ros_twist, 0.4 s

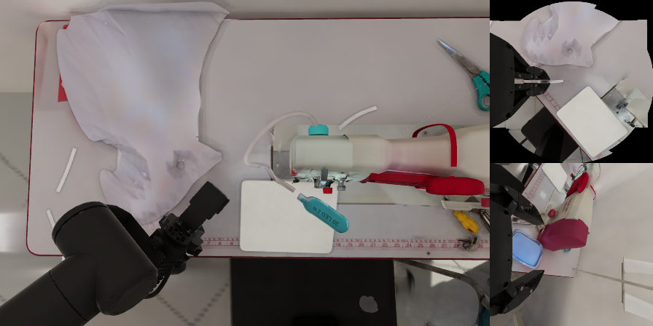R 262 -441 204, 74 32 -59, 38 -92 -2, 108. L 231 323 65, 11 -6 -99, -66 -75 -2, 9. Camera 301 194 850, 7 3 -100, 1 -100 -3

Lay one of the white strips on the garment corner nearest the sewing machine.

right_twist: {linear: {x: 0.000, y: 0.000, z: 0.000}, angular: {x: 0.00, y: 0.00, z: 0.00}}
right_gripper: {position: 0.108}
left_twist: {linear: {x: -0.003, y: -0.029, z: 0.007}, angular: {x: 0.04, y: -0.04, z: -0.11}}
left_gripper: {position: 0.000}
